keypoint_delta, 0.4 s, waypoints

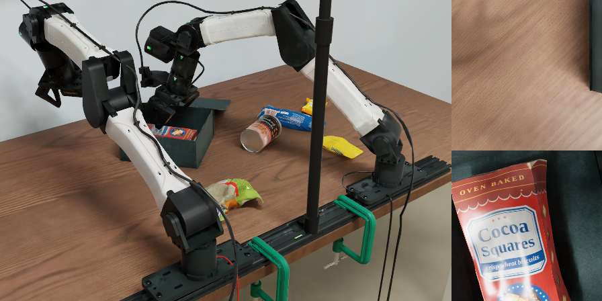R -146 609 1271, -30 94 14, 46 2 89, 90. L -355 539 1204, 9 91 41, 98 0 -22, 91. Camera 696, 0 49 87, 100 0 0

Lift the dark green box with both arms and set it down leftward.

R518465473481500561555493513 L500500500500499500500500500
